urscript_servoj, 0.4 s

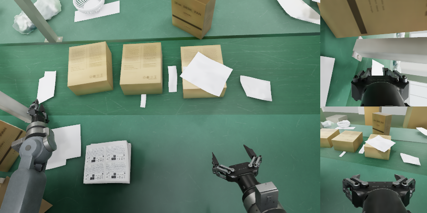R joints -120 73 72 134 21 -33 -37, 306 -353 157, 79 20 -58, 24 -97 0, 102. L joints 82 -78 -34 -101 -103 -30 -22, 521 419 43, 79 45 -42, 36 21 91, 32. Camera 152 -200 872, 39 9 -92, 3 -100 -9
servoj([-2.0879, 1.2708, 1.2600, 2.3400, 0.3636, -0.5773, -0.6467]) # right
rq_move(0) # right
servoj([1.4326, -1.3642, -0.6017, -1.7699, -1.8008, -0.5243, -0.3899]) # left
rq_move(174) # left

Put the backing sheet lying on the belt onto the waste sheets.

servoj([1.4296, -1.3733, -0.6019, -1.7407, -1.8095, -0.5157, -0.3567]) # left
